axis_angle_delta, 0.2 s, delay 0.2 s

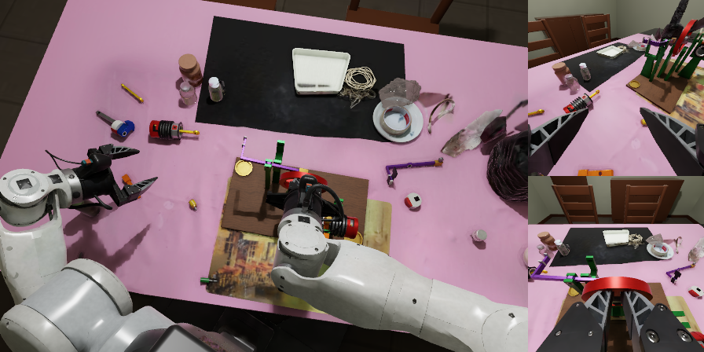R 405 47 208, 71 28 -65, 36 -93 -1, 9. L 253 396 164, 75 -32 -58, -40 -92 -1, 80. Camera 152 -5 960, 28 17 -95, 53 -85 0

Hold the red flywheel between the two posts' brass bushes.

right position: -0.1 0.0 -0.7; rotation: 0.29 0.55 0.79 0.1; gripper: 0.0
